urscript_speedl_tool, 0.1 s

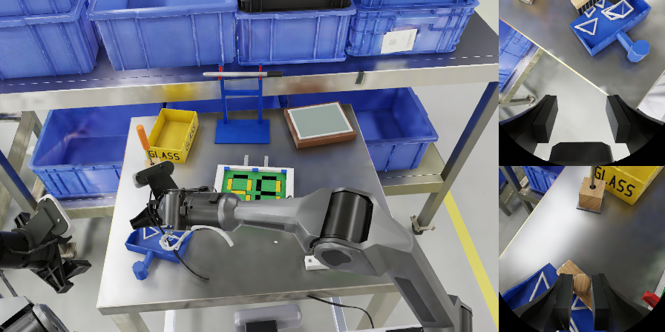R -185 685 500, -31 75 58, 87 -2 49, 18. L -334 654 375, 27 85 46, 64 20 -74, 56. Camera 736, -1 75 67, 100 2 0

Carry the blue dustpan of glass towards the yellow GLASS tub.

speedl(in_tool([0.013, -0.027, -0.079, 0.03, 0.00, -0.02]), a=5) # right
rq_move(255) # right
speedl(in_tool([0.000, 0.000, 0.000, 0.00, 0.00, 0.00]), a=5) # left
rq_move(87) # left
